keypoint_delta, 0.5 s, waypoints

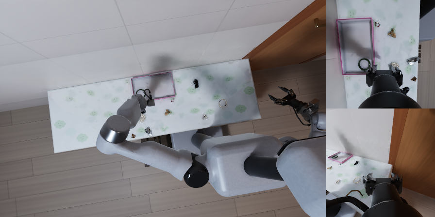R 712 1054 197, -45 62 65, 84 3 54, 88. L -141 1215 104, -1 100 0, 14 0 -99, 53. Camera 1284, 0 100 8, 100 0 0

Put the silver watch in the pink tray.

L521506361455500503546501497
